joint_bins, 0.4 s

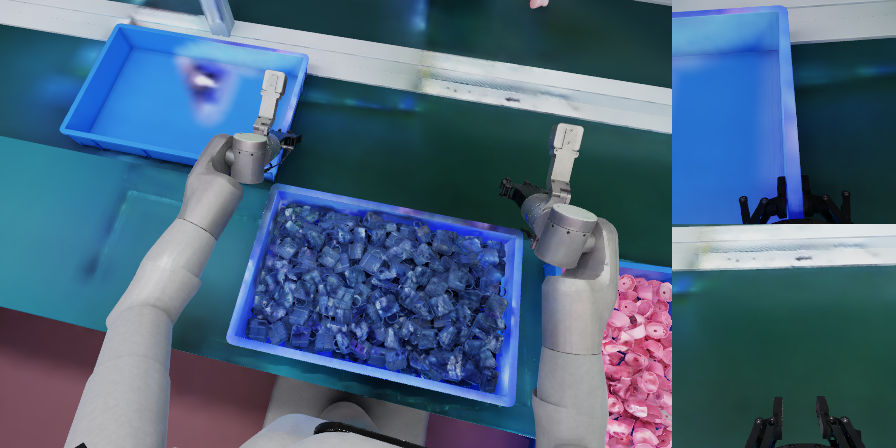R joints 20 13 -11 -93 36 63 -24, 576 -239 122, 71 0 -71, 0 -100 0, 31. L joints -36 27 31 -62 -49 42 16, 648 287 40, 70 1 -71, 0 -100 -2, 14. Camera 139 53 860, 35 7 -93, 20 -98 0

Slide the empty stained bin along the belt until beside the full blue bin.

130 134 122 128 143 124 118 118 132 109 125 111 124 138 158 0
